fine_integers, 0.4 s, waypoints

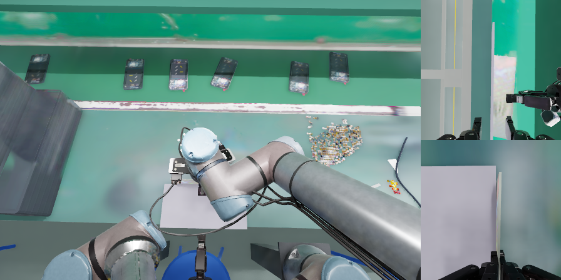R 264 21 57, -2 0 -100, 100 0 -2, 3. L 87 22 4, 100 0 1, -1 0 100, 32. Camera 104 -7 765, 40 1 -92, 2 -100 0
26356,2078,5671,-22118,-22105,280,334,8719,2199,375,12039,12064,12112,3234

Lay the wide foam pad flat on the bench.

23740,2037,5682,-22125,-22102,214,0,9227,2218,402,12034,12050,12122,3233
